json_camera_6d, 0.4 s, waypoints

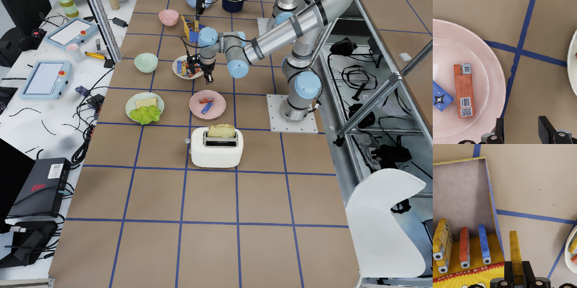R -115 -767 1380, -31 69 66, 26 73 -64, 12. L -49 -343 1206, -5 29 96, -27 -93 26, 38. Camera 999, 5 -49 -87
{"right": {"position": [-0.115, -0.767, 1.380], "rotation": [0.915, 0.030, 0.403, 0.257, 0.726, -0.638], "gripper": 0.012}, "left": {"position": [-0.049, -0.343, 1.206], "rotation": [-0.962, 0.243, -0.123, -0.268, -0.927, 0.263], "gripper": 0.038}}

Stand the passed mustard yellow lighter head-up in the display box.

{"right": {"position": [-0.117, -0.798, 1.395], "rotation": [0.906, -0.036, 0.421, 0.290, 0.777, -0.558], "gripper": 0.000}, "left": {"position": [-0.039, -0.318, 1.194], "rotation": [-0.838, 0.489, -0.242, -0.544, -0.789, 0.287], "gripper": 0.038}}
